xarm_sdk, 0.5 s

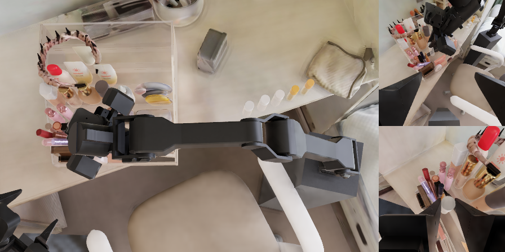R 242 133 189, 53 43 -73, 68 -73 7, 21. L 94 258 292, 42 -65 -63, -84 -54 0, 86. Camera -53 5 1179, 22 -8 -97, -34 -94 0
right.set_servo_cartesian([242.4, 133.0, 188.7, 174.5, -43.0, 47.0])
right.set_gripper_position(203)
left.set_servo_cartesian([94.3, 257.6, 291.8, -179.9, -50.7, -57.4])
left.set_gripper_position(850)

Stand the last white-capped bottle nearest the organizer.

right.set_servo_cartesian([230.8, 121.7, 213.9, 174.5, -42.9, 46.9])
right.set_gripper_position(167)
left.set_servo_cartesian([95.5, 255.6, 289.5, -180.1, -49.4, -57.5])
